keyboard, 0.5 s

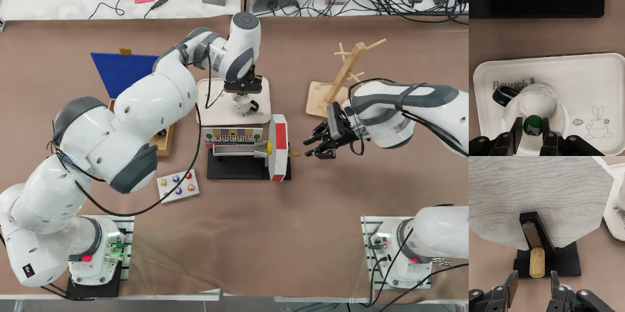R 244 911 341, -67 73 -12, 2 18 98, 40. L 16 920 577, -1 100 1, -100 -1 2, 25. Camera 1046, -1 95 32, 100 1 0

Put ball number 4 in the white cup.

R> x1 L> f22 w10 x25
